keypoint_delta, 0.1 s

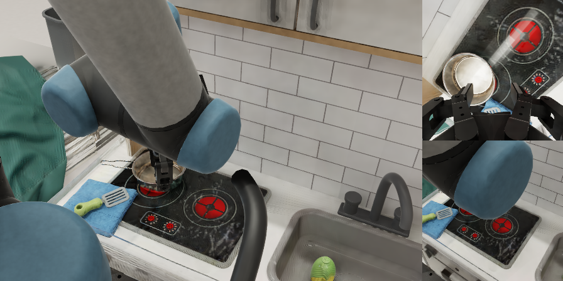R -85 514 589, -4 99 17, 22 17 -96, 54. Camera 581, 0 61 79, 100 0 0

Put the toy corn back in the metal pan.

R504499500499500505502502496
